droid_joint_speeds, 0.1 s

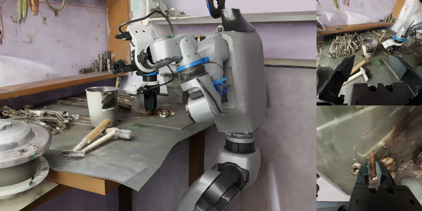R joints -100 -5 75 27 58 85 31, 261 30 19, -1 0 -100, 98 -22 -1, 14. L joints 15 44 91 -45 -38 82 -77, 166 269 191, 88 -39 -27, -39 -92 7, 82. Camera -367 951 272, 53 -82 -21, -84 -54 -1

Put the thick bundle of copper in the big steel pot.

[-0.33, -0.22, -0.10, -0.23, 0.17, 0.19, 0.17, 1.00, 0.00, 0.00, 0.00, 0.00, 0.00, 0.00, 0.00, 0.00]
